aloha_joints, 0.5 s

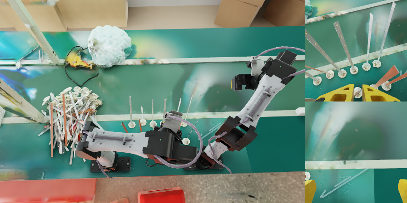R joints -41 90 109 -88 -18 -37, 273 -403 296, 46 1 -89, -1 -100 -2, 94. L joints -100 88 96 -93 -54 -78, 88 -48 303, 79 -19 -58, -28 -96 -8, 8. Camera -183 17 980, 49 0 -87, -2 -100 -1
[-1.740, 1.535, 1.682, -1.624, -0.945, -1.361, 0.08, -0.721, 1.570, 1.896, -1.530, -0.311, -0.640, 1.00]

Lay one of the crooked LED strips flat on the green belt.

[-1.742, 1.537, 1.726, -1.630, -0.940, -1.350, 0.00, -0.721, 1.570, 1.896, -1.530, -0.311, -0.640, 1.00]
